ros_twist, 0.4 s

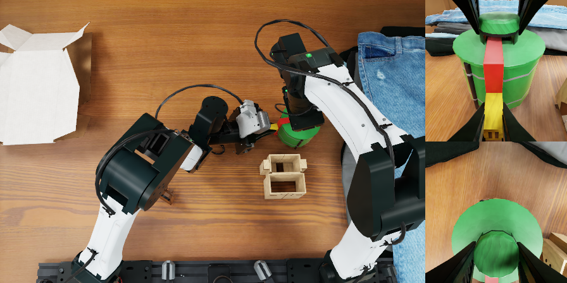R 348 -198 100, 6 -27 -96, -99 -17 -1, 38. L 341 -131 43, 17 -95 -26, -99 -17 -1, 14. Camera 29 35 866, 32 -3 -95, -1 -100 2

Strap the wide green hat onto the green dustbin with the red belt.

right_twist: {linear: {x: 0.041, y: -0.028, z: 0.066}, angular: {x: -0.02, y: -0.22, z: -0.06}}
right_gripper: {position: 0.032}
left_twist: {linear: {x: -0.011, y: 0.048, z: 0.006}, angular: {x: 0.00, y: -0.03, z: -0.02}}
left_gripper: {position: 0.007}
